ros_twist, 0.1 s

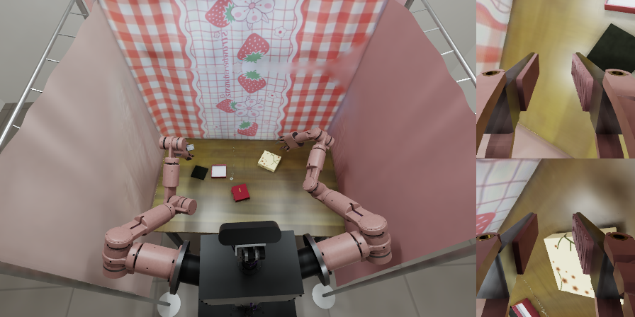R 658 -235 95, 40 35 -85, -63 -57 -53, 31. L 602 265 148, 42 -18 -89, -90 -23 -38, 30. Camera -191 27 1330, 53 -1 -85, -5 -100 -1

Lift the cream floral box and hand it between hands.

right_twist: {linear: {x: 0.022, y: 0.036, z: -0.083}, angular: {x: 0.03, y: -0.03, z: 0.05}}
right_gripper: {position: 0.020}
left_twist: {linear: {x: -0.037, y: -0.276, z: -0.049}, angular: {x: -0.03, y: -0.33, z: -0.67}}
left_gripper: {position: 0.019}
